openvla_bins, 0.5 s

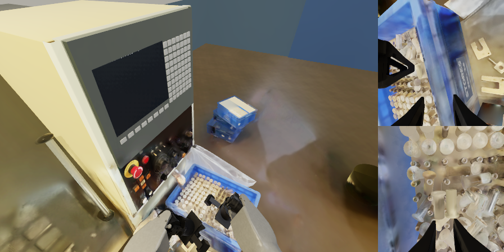R 143 425 856, -19 62 76, 57 -56 60, 19. L 48 428 766, 56 50 66, -61 79 -8, 31. Base. Camera 1049, -3 -76 -65

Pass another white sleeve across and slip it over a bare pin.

128 131 128 127 128 128 53 128 128 128 128 128 128 91 128 128 128
